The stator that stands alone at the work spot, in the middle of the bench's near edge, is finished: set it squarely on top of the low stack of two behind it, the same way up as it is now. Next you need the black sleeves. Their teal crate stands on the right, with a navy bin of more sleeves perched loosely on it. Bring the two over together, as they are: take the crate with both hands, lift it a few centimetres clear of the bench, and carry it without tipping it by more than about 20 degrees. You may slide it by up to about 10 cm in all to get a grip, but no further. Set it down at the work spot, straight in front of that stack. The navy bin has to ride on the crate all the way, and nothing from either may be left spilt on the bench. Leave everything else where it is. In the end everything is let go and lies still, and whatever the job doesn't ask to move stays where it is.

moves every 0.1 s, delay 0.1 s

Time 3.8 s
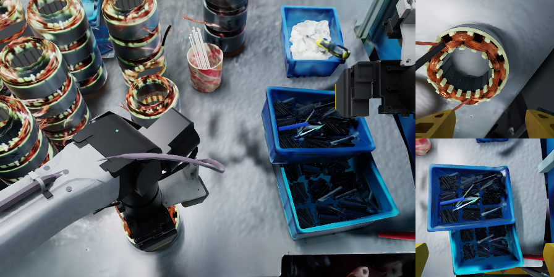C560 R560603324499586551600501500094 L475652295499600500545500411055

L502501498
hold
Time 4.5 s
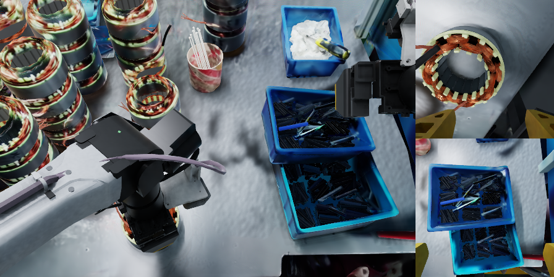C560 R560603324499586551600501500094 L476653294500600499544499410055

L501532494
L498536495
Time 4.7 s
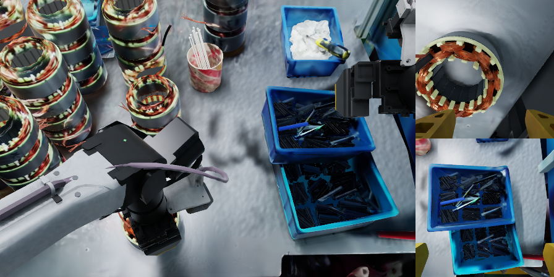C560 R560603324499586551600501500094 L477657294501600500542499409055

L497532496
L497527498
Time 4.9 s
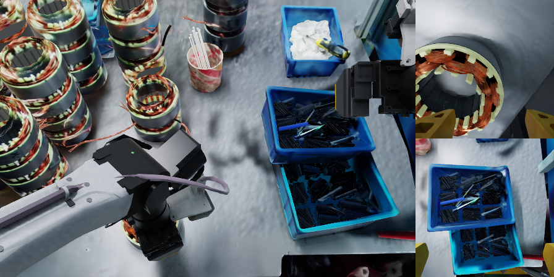C560 R560603324499586551600501500094 L477663293500600499541499409055

L498522499
L497519499
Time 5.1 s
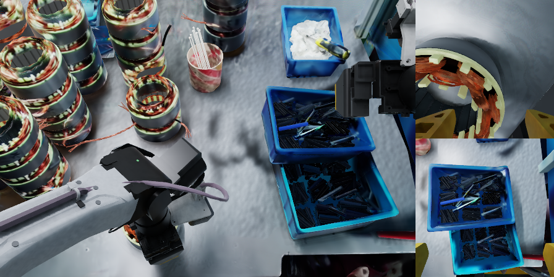C560 R560603324499586551600501500094 L477668293500600499541499409055

L497514499
L498511500
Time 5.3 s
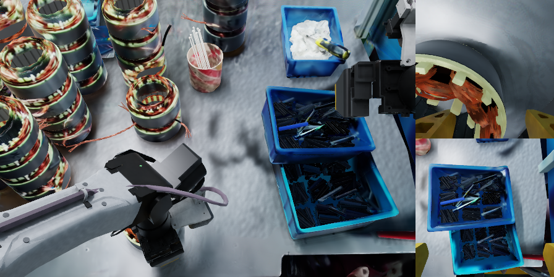C560 R560603324499586551600501500094 L477671292500600499541499409055

L498509501
L498509501
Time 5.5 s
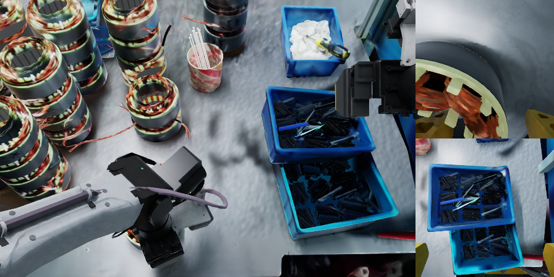C560 R560603324499586551600501500094 L477673292500600499541499409055

L498509501
L498509501
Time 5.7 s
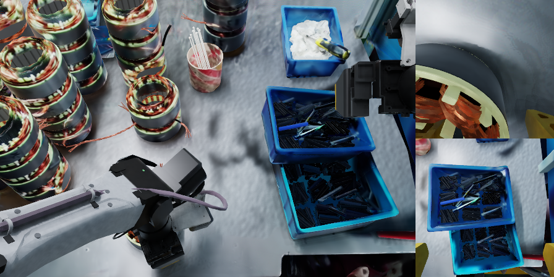C560 R560603324499586551600501500094 L477675292500600499541499409055

L498508500
L498505501
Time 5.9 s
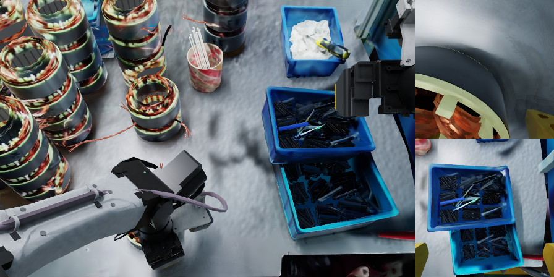C560 R560603324499586551600501500094 L477676292500600499541499409055

L498502501
L498501501
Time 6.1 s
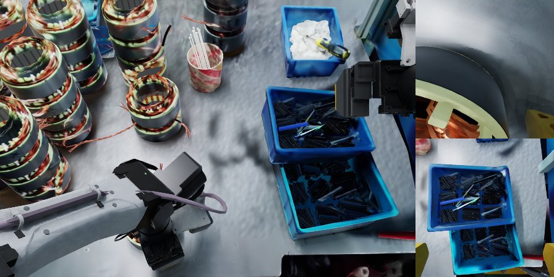C560 R560603324499586551600501500094 L477677292500600499541499409055

L498500501
L498500501
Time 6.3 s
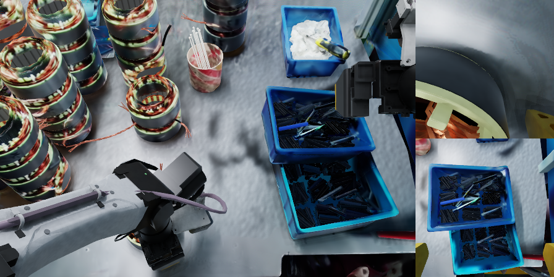C560 R560603324499586551600501500094 L477677292499600499542499409055

L499500502
L499500502
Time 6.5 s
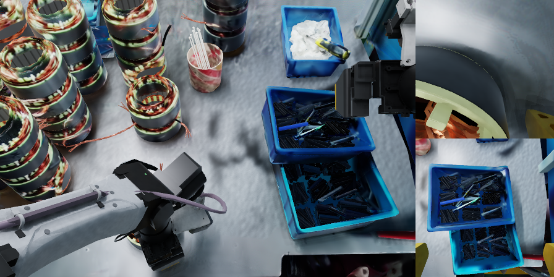C560 R560603324499586551600501500094 L477677292499600498542499409055

hold
L499500501500500501460
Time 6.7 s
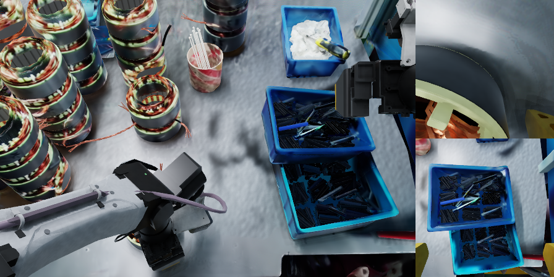C560 R560603324499586551600501500094 L477677292499600498543499410055

L500500501500500501460
L500499500500501500466
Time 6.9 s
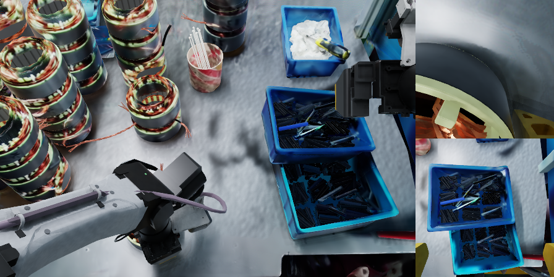C560 R560603324499586551600501500094 L476677292498600499543500410033

L501499499500501500470
L501500500500501500470
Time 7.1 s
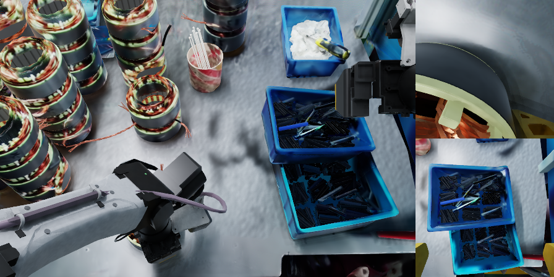C560 R560603324499586551600501500094 L476677293498600499543500410031

L501500500500501500470
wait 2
L501491500
L501482500
L502466502
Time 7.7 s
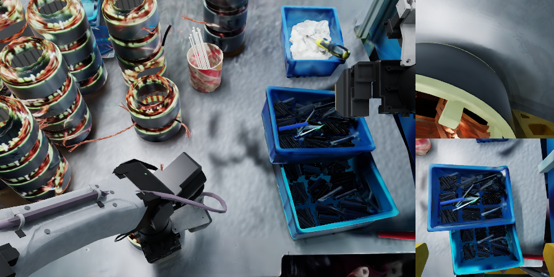C560 R560603324499586551600501500094 L476677292498600498543499410031

L504451507503500498490
L510436519507500495490
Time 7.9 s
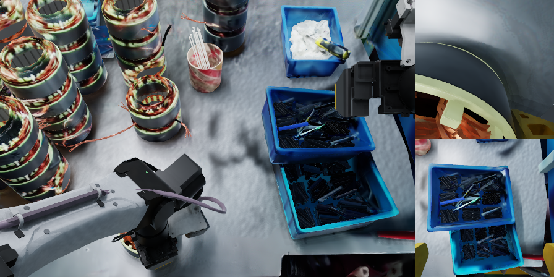C560 R560603324499586551600501500094 L473675288493599490543494410031

L517424531512501491490
L518436533515501489490
